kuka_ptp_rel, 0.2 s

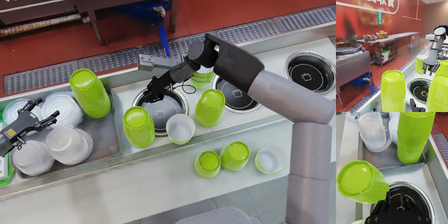R joints 109 24 -116 -63 82 27 55, 537 23 268, 5 69 -72, 98 -17 -10, 23. L joints -48 71 33 -73 -61 18 -63, 548 336 347, 58 -78 -23, -80 -60 0, 70. Camera 121 76 1047, 39 -12 -91, -30 -96 0

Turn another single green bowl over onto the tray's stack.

R: PTP_REL {A1 7.06, A2 1.41, A3 -9.90, A4 -6.97, A5 -2.54, A6 6.67, A7 3.68}
R: GRIP(22.4)
